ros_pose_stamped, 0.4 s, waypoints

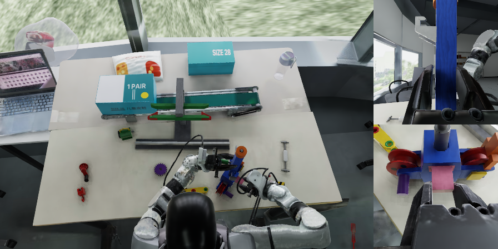R 215 -193 54, 44 60 -67, 79 -61 -2, 24. L 248 -144 214, -15 -85 51, -98 17 0, 24. Camera -30 8 1063, 45 0 -90, -3 -100 -2
right_pose: {position: {x: 0.2146, y: -0.1930, z: 0.0539}, orientation: {x: -0.821, y: -0.400, z: -0.361, w: 0.190}}
right_gripper: {position: 0.0239}
left_pose: {position: {x: 0.2479, y: -0.1442, z: 0.2136}, orientation: {x: 0.317, y: -0.380, z: 0.559, w: 0.665}}
left_gripper: {position: 0.0239}

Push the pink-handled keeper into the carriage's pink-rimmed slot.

right_pose: {position: {x: 0.2078, y: -0.2023, z: 0.0536}, orientation: {x: -0.820, y: -0.401, z: -0.362, w: 0.190}}
right_gripper: {position: 0.0000}
left_pose: {position: {x: 0.2492, y: -0.1447, z: 0.2122}, orientation: {x: 0.321, y: -0.378, z: 0.559, w: 0.665}}
left_gripper: {position: 0.0000}
